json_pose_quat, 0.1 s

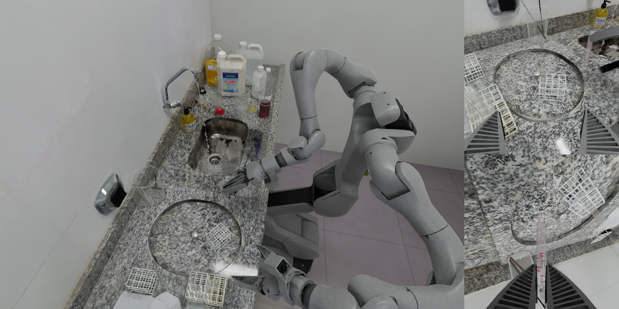R 494 201 319, 79 35 -50, -19 92 34, 12. L 360 467 319, 67 -38 -64, -50 -87 0, 118. Camera 360 724 1153, 13 -64 -75, -98 -20 0
{"right": {"position": [0.494, 0.201, 0.319], "rotation": [0.460, -0.007, 0.866, 0.198], "gripper": 0.012}, "left": {"position": [0.360, 0.467, 0.319], "rotation": [0.109, 0.874, -0.235, 0.411], "gripper": 0.118}}

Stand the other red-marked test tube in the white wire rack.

{"right": {"position": [0.489, 0.225, 0.321], "rotation": [0.481, -0.055, 0.852, 0.201], "gripper": 0.007}, "left": {"position": [0.360, 0.466, 0.319], "gripper": 0.120}}
